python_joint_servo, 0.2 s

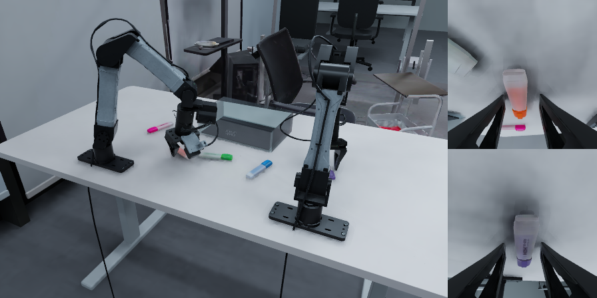R joints 5 114 73 -65 5 -18, 285 -339 14, -26 -11 -96, 41 -91 0, 54. L joints -60 103 59 -56 -13 54, 163 150 14, 12 26 -96, -91 42 0, 55. Camera -723 -464 616, 78 39 -49, 44 -90 -1
right.servo_j([0.091, 1.986, 1.276, -1.141, 0.090, -0.316])
right.gripper.move(0.054)
left.servo_j([-1.040, 1.795, 1.021, -0.971, -0.235, 0.945])
left.gripper.move(0.055)

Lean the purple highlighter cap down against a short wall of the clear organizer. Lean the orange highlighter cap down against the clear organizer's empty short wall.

right.servo_j([0.086, 2.014, 1.308, -1.149, 0.082, -0.304])
left.servo_j([-1.036, 1.833, 1.064, -0.981, -0.222, 0.937])
left.gripper.move(0.054)
